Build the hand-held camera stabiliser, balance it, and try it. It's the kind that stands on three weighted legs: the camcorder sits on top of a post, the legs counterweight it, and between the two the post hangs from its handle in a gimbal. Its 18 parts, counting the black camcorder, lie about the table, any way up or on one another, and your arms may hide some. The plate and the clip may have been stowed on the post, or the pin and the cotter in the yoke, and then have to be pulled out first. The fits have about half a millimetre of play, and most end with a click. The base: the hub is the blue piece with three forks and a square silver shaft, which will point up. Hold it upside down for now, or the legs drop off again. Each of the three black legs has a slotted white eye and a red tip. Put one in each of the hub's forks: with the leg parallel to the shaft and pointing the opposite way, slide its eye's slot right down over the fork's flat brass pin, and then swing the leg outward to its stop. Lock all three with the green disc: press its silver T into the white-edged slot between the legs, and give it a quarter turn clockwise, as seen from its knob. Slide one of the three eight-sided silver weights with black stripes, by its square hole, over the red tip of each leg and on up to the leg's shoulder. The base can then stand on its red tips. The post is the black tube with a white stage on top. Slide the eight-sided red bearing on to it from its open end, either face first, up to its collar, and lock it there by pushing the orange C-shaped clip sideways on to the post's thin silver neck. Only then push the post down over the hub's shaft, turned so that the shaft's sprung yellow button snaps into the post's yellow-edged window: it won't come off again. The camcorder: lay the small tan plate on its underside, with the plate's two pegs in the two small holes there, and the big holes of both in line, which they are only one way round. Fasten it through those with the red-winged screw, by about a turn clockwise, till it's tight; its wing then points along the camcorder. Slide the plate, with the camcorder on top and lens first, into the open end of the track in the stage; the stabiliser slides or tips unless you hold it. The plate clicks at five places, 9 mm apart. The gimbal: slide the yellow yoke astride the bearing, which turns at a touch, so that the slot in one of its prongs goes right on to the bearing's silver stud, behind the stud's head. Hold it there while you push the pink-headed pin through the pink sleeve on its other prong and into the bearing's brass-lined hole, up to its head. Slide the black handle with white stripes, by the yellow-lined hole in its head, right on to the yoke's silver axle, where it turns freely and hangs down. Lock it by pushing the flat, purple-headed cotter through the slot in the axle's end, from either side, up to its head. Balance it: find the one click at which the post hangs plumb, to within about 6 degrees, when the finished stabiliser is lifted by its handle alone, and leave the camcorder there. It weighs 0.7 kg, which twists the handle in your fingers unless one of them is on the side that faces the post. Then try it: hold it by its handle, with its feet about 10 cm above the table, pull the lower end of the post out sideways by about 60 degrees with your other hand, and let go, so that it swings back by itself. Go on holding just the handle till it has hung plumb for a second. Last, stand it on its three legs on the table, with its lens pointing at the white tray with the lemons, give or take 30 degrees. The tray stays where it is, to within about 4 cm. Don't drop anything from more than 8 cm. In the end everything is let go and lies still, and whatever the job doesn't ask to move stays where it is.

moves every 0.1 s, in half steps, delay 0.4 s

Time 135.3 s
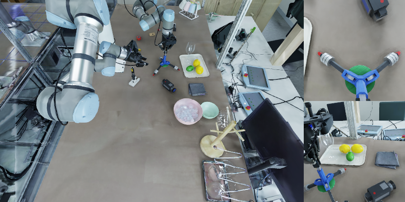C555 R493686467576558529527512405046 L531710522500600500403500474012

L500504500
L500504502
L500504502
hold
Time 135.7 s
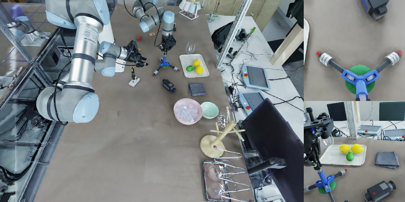C555 R493686467576558529527512405046 L531711522500600500403500475012

L500502500502500500523
L500502500500500500523
L500500500500500500523
L500500500500500500523
L500500500500500500522
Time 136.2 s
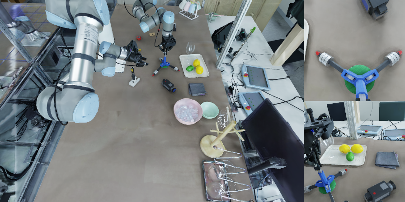C555 R493686467576558529527512405046 L531712522500600500403500475012

L500498498500500500506
hold
hold
hold
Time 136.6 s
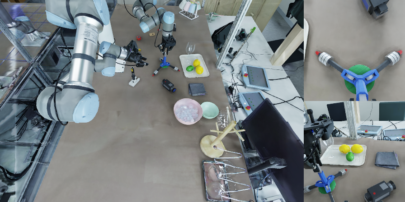C555 R493686467576558529527512405046 L531712522500600500403500475032

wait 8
L500478502
L500454502
L496426498498502500505
L492400495494504500505
L471402482486512501505
L452410471476520504505
L419444451462532504500
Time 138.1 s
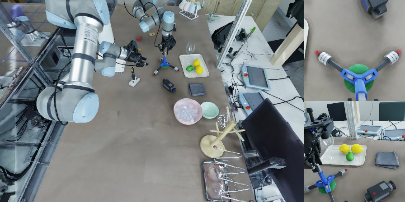C555 R493686467576558529527512405046 L530709522500600501403500475035

L390478439450542507500
L361512423439552510500
L338536412429560511500
L324546407423566513500
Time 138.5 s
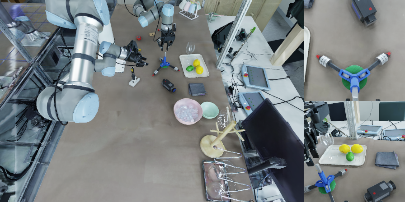C555 R493686467576558529527512405046 L527699519499600495402498480040

L313548404419570513500
L309542404419572513500
L308540408419570513500
L324532419427564511500
